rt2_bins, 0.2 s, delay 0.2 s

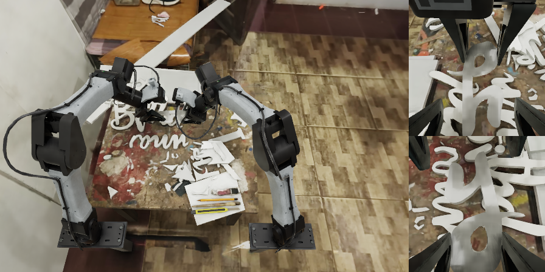R 404 20 111, 4 63 -77, 100 -9 -2, 51. L 407 101 142, 5 -75 -66, -100 -4 -2, 74. Camera -107 -44 883, 48 -1 -88, 1 -100 1

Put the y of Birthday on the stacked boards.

0 128 128 128 128 128 128 138 128 128 128 128 128 128 62
